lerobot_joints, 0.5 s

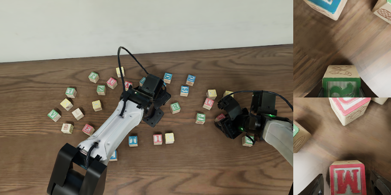R joints -17 113 65 -21 -22 -42, 416 -305 21, 41 26 -87, 51 -86 -2, 49. L joints -31 142 117 -48 4 12, 461 -44 15, 21 -21 -96, -70 -71 0, 29. Camera 168 -15 749, 45 -2 -89, -7 -100 -1
{"right_j1.pos": -16.5, "right_j2.pos": 113.2, "right_j3.pos": 64.6, "right_j4.pos": -20.6, "right_j5.pos": -21.8, "right_j6.pos": -42.1, "right_grip.pos": 53, "left_j1.pos": -31.4, "left_j2.pos": 142.1, "left_j3.pos": 116.8, "left_j4.pos": -48.0, "left_j5.pos": 4.3, "left_j6.pos": 12.3, "left_grip.pos": 31}

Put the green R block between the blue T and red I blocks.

{"right_j1.pos": -17.0, "right_j2.pos": 105.9, "right_j3.pos": 75.9, "right_j4.pos": -39.4, "right_j5.pos": -20.7, "right_j6.pos": -46.6, "right_grip.pos": 61, "left_j1.pos": -31.2, "left_j2.pos": 137.5, "left_j3.pos": 127.6, "left_j4.pos": -61.8, "left_j5.pos": 5.7, "left_j6.pos": 16.2, "left_grip.pos": 16}
